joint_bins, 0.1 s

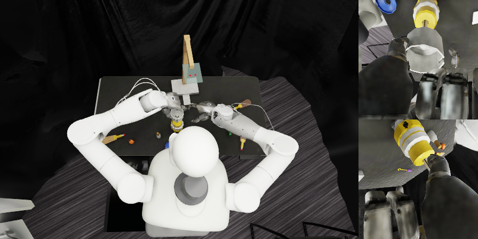R joints 90 -46 -22 99 -74 2 -5, 443 -6 173, -17 53 -83, -94 -34 -3, 74, tips -52 -59 203, -48 -145 202, -17 -80 100, 3 -81 93, 21 -87 83. L joints 97 -55 -9 108 -111 23 19, 415 93 266, 1 -2 -100, 59 -81 2, 69, tips -44 65 201, -45 150 201, -13 80 100, 8 81 93, 26 87 83. Camera 1 43 1275, 35 2 -94, 9 -100 1

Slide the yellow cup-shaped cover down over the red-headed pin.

128 128 128 128 128 128 128 210 128 128 128 128 127 128 128 128 128 128 128 128 128 128 128 126 128 127 128 127 126 126 67 128 128 128 128 128 128 128 128 128 128 128 128 128 128 128
